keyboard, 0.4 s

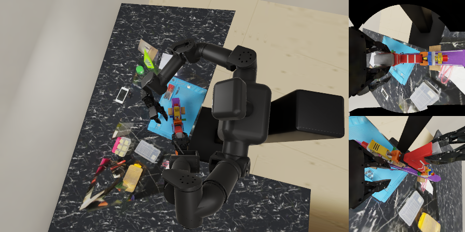R -81 1137 186, 36 81 -46, -91 20 -37, 40. L 30 1051 86, -6 89 46, -100 -2 -9, 46. Camera 1259, 0 98 19, 100 0 0

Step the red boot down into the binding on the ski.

L> x46
